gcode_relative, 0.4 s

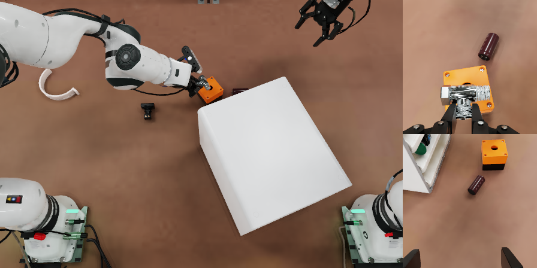R 576 -322 207, -32 48 -82, 84 55 0, 89. L 445 51 124, 27 -49 -83, -90 -43 -4, 20. Camera -112 18 1019, 38 2 -93, 0 -100 -2

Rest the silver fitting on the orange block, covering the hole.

T1 G91 G1 X0.0 Y0.0 Z0.0 A0.0 B0.0 C0.0 S89.4
T2 G91 G1 X5.2 Y-6.5 Z-0.7 A0.1 B-0.2 C-0.6 S0.2
